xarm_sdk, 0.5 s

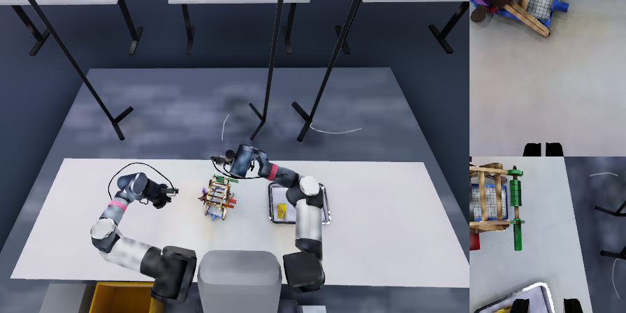R 470 16 374, 39 9 -92, 90 -23 37, 21. L 357 366 217, 1 -42 -91, -100 -1 0, 0. Camera -103 4 1400, 53 2 -85, 2 -100 -1
right.set_servo_cartesian([470.2, 15.8, 374.2, 158.2, -9.6, 79.8])
right.set_gripper_position(399)
left.set_servo_cartesian([357.1, 366.3, 216.8, 180.0, -25.0, -89.2])
left.set_gripper_position(0)

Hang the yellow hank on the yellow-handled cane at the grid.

right.set_servo_cartesian([450.2, 25.8, 311.4, 166.6, -17.2, 77.2])
right.set_gripper_position(389)
left.set_servo_cartesian([357.2, 366.2, 216.8, 180.0, -25.0, -89.2])
